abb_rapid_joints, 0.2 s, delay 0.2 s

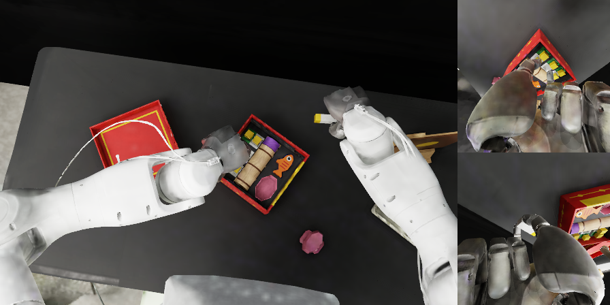R joints 72 -28 9 60 -121 21 -6, 566 -158 77, 1 -13 -99, -100 -10 0, 15, tips -45 -83 193, -43 -106 194, -26 -77 96, -8 -80 90, 10 -87 79. L joints 72 -46 -2 103 -124 25 -17, 415 74 108, 9 10 -99, 89 -45 3, 26, tips -47 78 193, -45 111 193, -25 79 99, -6 81 93, 14 87 84. Camera 257 46 1030, 19 3 -98, 18 -98 0
T_ROB_R: MoveAbsJ [71.6,-27.7,8.8,60.4,-121.2,20.7,-6.3], vmax, fine, tool0;
T_ROB_R: g_MoveTo 14.9;
T_ROB_R: Set_thumb [-45.4,-83.1,192.6];
T_ROB_R: Set_index [-43.4,-106.2,194.0];
T_ROB_R: Set_middle [-26.4,-77.1,95.7];
T_ROB_R: Set_ring [-8.4,-80.3,90.1];
T_ROB_R: Set_little [9.8,-86.6,79.1];
T_ROB_L: MoveAbsJ [72.4,-45.5,-1.6,103.5,-123.6,25.3,-16.6], vmax, fine, tool0;
T_ROB_L: g_MoveTo 25.8;
T_ROB_L: Set_thumb [-46.7,78.0,193.0];
T_ROB_L: Set_index [-44.9,111.5,193.3];
T_ROB_L: Set_middle [-24.7,79.2,98.6];
T_ROB_L: Set_ring [-5.5,81.1,93.2];
T_ROB_L: Set_little [13.8,86.8,83.6];

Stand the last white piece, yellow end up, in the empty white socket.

T_ROB_R: MoveAbsJ [66.5,-30.3,17.0,67.2,-111.9,24.1,0.1], vmax, fine, tool0;
T_ROB_R: g_MoveTo 0.0;
T_ROB_R: Set_thumb [-45.5,-83.0,192.6];
T_ROB_R: Set_index [-43.4,-106.1,193.9];
T_ROB_R: Set_ring [-8.3,-80.2,90.3];
T_ROB_L: g_MoveTo 28.0;
T_ROB_L: Set_index [-44.9,111.3,193.3];
